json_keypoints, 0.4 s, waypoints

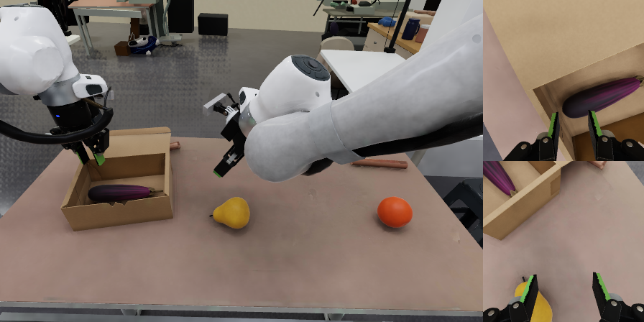R 464 59 130, 33 41 -85, 87 -49 10, 72. L 474 406 123, 1 -4 -100, -13 -99 4, 41. Camera -64 33 559, 78 -2 -62, 1 -100 4
{"right": {"points": [424.3, 9.7, 232.1, 424.1, 81.8, 125.7, 503.6, 37.1, 134.8]}, "left": {"points": [472.9, 411.1, 243.3, 469.7, 376.0, 124.7, 477.7, 435.9, 122.2]}}

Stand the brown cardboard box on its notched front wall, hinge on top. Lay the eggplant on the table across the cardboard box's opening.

{"right": {"points": [440.5, 158.0, 224.6, 417.4, 232.4, 122.5, 506.1, 209.9, 127.1]}, "left": {"points": [519.1, 454.4, 239.3, 480.7, 416.4, 128.1, 471.1, 475.7, 127.4]}}
